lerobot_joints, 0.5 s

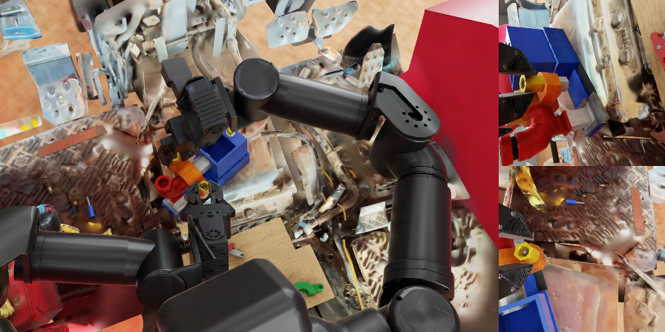R joints 95 -145 -101 -90 -158 38 -68, 502 -26 247, 19 29 -94, 8 -96 -28, 31. L joints 84 159 65 -129 -66 14 -86, 417 -59 229, 78 -15 -61, 26 96 10, 22. Camera 7 4 1167, 41 -16 -90, -38 -93 0
{"right_j1.pos": 94.8, "right_j2.pos": -144.9, "right_j3.pos": -101.1, "right_j4.pos": -89.9, "right_j5.pos": -158.4, "right_j6.pos": 38.1, "right_j7.pos": -68.0, "right_grip.pos": 30, "left_j1.pos": 84.3, "left_j2.pos": 159.4, "left_j3.pos": 65.3, "left_j4.pos": -128.7, "left_j5.pos": -65.6, "left_j6.pos": 13.5, "left_j7.pos": -85.7, "left_grip.pos": 21}

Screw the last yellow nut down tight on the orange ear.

{"right_j1.pos": 87.9, "right_j2.pos": -150.4, "right_j3.pos": -99.7, "right_j4.pos": -79.5, "right_j5.pos": -136.9, "right_j6.pos": 68.4, "right_j7.pos": -46.4, "right_grip.pos": 21, "left_j1.pos": 84.3, "left_j2.pos": 159.4, "left_j3.pos": 65.3, "left_j4.pos": -128.7, "left_j5.pos": -65.6, "left_j6.pos": 13.5, "left_j7.pos": -85.7, "left_grip.pos": 15}
